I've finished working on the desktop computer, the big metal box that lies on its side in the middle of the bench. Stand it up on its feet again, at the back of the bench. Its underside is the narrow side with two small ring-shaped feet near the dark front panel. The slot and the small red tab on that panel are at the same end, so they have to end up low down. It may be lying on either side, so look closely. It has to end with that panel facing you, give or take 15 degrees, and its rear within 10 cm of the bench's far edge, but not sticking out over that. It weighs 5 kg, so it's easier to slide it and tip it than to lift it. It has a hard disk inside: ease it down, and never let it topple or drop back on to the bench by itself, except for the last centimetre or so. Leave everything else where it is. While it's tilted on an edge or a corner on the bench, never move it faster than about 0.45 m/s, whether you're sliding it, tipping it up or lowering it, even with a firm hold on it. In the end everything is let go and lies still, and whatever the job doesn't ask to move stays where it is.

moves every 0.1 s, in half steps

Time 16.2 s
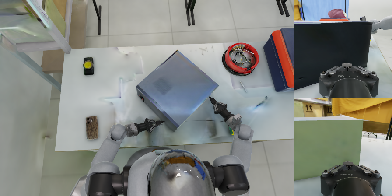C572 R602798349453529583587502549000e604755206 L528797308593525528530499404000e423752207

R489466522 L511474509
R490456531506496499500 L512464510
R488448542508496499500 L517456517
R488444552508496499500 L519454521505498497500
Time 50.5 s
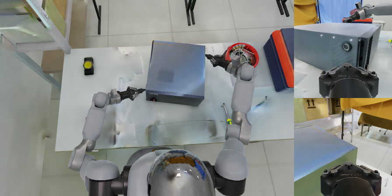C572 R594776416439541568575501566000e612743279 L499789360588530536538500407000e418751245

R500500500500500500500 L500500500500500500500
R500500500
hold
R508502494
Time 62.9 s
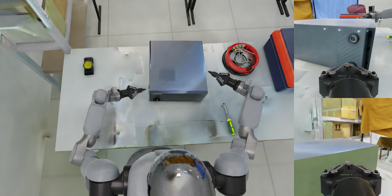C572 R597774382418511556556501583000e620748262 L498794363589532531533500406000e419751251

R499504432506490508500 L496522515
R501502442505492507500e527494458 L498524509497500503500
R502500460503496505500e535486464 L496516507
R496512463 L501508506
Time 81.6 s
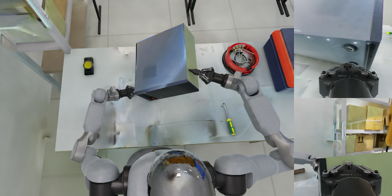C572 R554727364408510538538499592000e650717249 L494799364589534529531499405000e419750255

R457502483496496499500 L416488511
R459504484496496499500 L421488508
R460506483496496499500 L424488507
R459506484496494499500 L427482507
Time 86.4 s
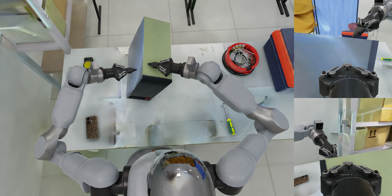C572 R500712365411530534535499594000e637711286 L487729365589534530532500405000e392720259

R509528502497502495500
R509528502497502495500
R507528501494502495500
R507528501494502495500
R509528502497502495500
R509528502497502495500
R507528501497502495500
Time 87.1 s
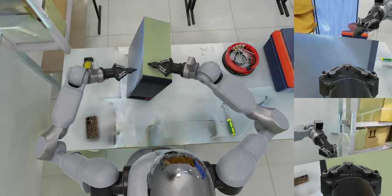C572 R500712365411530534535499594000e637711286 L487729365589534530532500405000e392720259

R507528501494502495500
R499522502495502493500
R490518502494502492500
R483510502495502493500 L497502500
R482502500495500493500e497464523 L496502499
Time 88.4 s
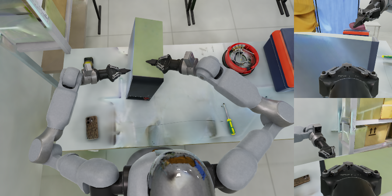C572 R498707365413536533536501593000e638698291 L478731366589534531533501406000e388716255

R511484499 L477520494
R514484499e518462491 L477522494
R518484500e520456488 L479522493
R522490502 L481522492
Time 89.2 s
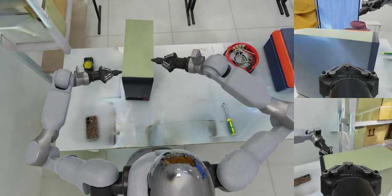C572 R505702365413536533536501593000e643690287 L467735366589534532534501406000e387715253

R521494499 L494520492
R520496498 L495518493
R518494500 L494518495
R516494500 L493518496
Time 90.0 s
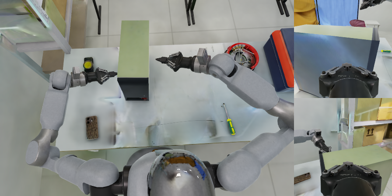C572 R510701365413536533536500593000e646684284 L462740365589534530532500405000e387715253

R508498499 L490506502
R508496499 L489506504
R507496501 L491508505
R504496501e504484495 L496506502
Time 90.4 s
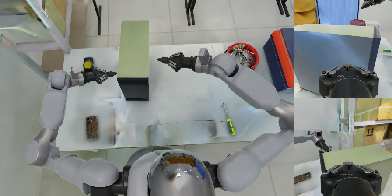C572 R511701364413536533536501593000e647684283 L460740366589534531532500405000e387715253

Re504484495 Le496492502
Le496492502
hold
hold
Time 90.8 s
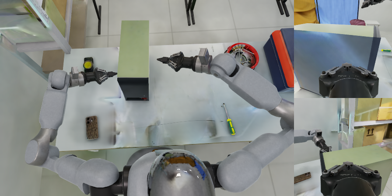C572 R511701364413536533536500593000e647682282 L460741366589534530532500405000e386713252

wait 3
R522500482 L475500490500490500500
R545500462 L449500477500482500500
R555500452500498500540 L445500457500478500540
R553500451500498500540 L456498446500478500540
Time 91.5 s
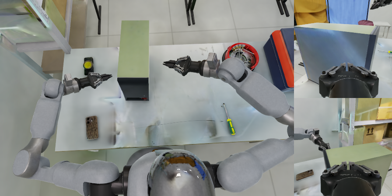C572 R520701358413536533536501593017e652681273 L450741361584533543546499411017e381703240

R551500457500500500540 L473502439499482502540
R540500461500500500540 L486500445499486502540
R531502469500498500540 L497504451499490502540
R517502480500498500540 L501508467499496502540
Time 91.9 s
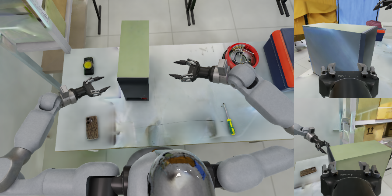C572 R529700352413536533536501593073e656681262 L446740352579533552555500416073e376676231

R514502486500500500535 L500512472496498502535
R515502481500500500522 L496506476497494500522
R517502483500500500511 L496502476499494502510e511418512
R513502485 L499506476497496500500e510438510
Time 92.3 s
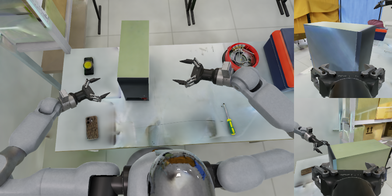C572 R532701349413536534536501593101e658681257 L445740348577534555558500419101e377662232

R509500486 L498506480497496500500
R506500489 L498504483
R506500489 L500502484500496500500
R506502489 L499502489
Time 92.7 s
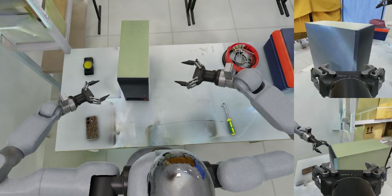C572 R534700348413536534536501593101e658680254 L444741345575534557560500420101e379655233

R506502489 L499502486498498499500
R505502491 L498500493
R501502493
R498502496
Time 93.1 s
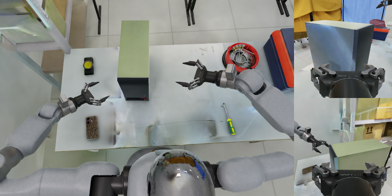C572 R535700347413536534536501593101e659680253 L444741344575534557561499421101e379654233

R495502496
R497502497
R497502497
hold
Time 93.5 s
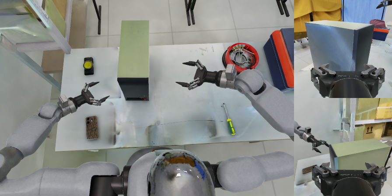C572 R535701347413536534536501593101e659680253 L444741344575534557561499421101e379654233

hold
hold
hold
hold
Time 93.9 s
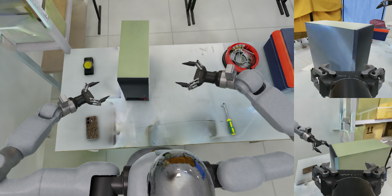C572 R535701347413536533536501593101e659680253 L444741344575534557561499421101e379654233

hold
hold
hold
hold
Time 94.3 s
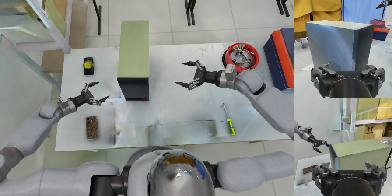C572 R535701347413536533536501593101e659680253 L444741344575534557561499421101e379654233

done
